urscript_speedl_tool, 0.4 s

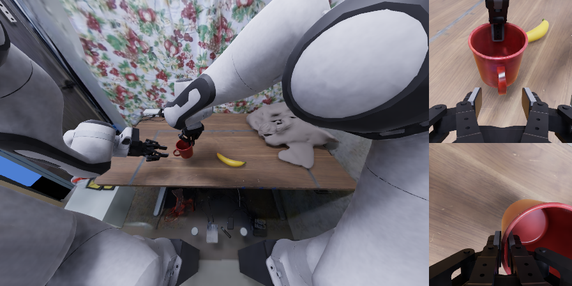R -132 487 472, -5 100 -3, -88 -6 -46, 6. L -264 479 403, 75 58 34, 42 -1 -91, 45. Camera 641, 0 72 70, 100 0 0

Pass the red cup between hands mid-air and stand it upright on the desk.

speedl(in_tool([0.000, -0.001, 0.000, 0.00, -0.01, -0.01]), a=5) # right
rq_move(255) # right
speedl(in_tool([0.000, 0.000, 0.000, 0.00, -0.01, 0.00]), a=5) # left
rq_move(120) # left
